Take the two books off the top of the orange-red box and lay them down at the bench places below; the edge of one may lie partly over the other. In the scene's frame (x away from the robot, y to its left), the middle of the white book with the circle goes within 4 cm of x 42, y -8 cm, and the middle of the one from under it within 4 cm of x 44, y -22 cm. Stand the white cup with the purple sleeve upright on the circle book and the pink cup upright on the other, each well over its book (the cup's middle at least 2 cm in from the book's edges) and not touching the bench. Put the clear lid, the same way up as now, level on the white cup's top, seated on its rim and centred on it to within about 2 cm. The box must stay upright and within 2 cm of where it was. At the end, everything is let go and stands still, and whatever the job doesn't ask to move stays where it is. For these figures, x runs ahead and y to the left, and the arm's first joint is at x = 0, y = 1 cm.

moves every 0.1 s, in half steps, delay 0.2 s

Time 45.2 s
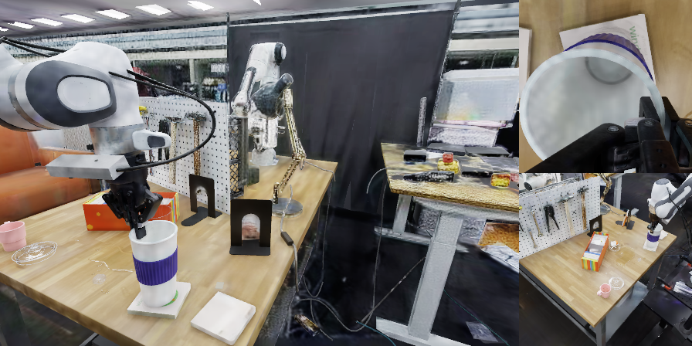C518 R436571363507600498406508534008e385430289

R503506503
R503504503499500502530
R503504503499500502530
R503504503499500502529
R501498503499500502519
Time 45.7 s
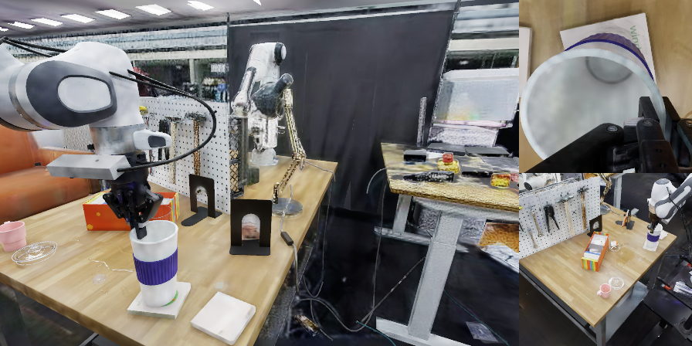C518 R437572363507600498406507533019e385430290

R497478501500500500510
R497458501
R492426499
R485398495
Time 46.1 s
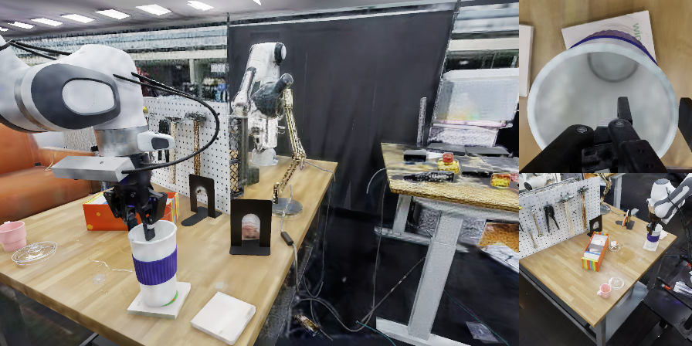C518 R438572364507600498406507533038e385430290

R463402497497496501500
R443416501497492501500
R406456512497484503507
R376492521497478503507
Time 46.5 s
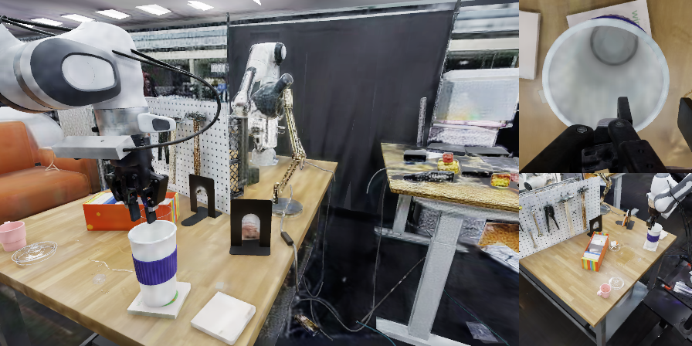C518 R436560367507600500405507531039e382429284

R348520529494474505510
R332534535494472505505
R329540542497474503509
R332544547499474504506
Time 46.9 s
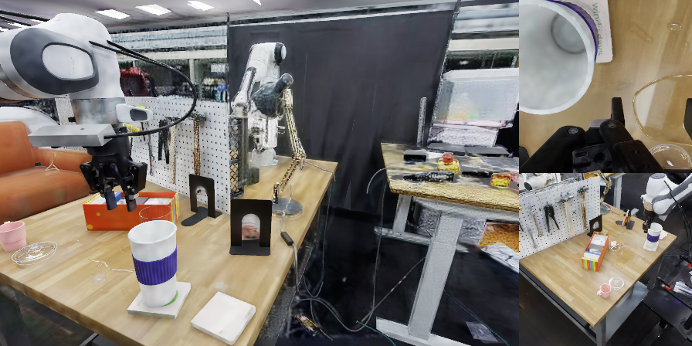C518 R416562373506600499401506516051e379429284

R335546550499474502509
R337548551499474502505
R338548554499474502509
R339546558499474502505
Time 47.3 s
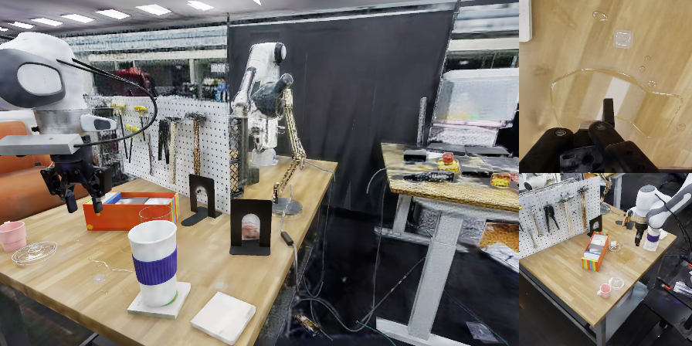C518 R394568380504600500400504501061e377429290

R340546562499476504509
R339548564499476504505
R339548564497474503510
R337550564497474501506
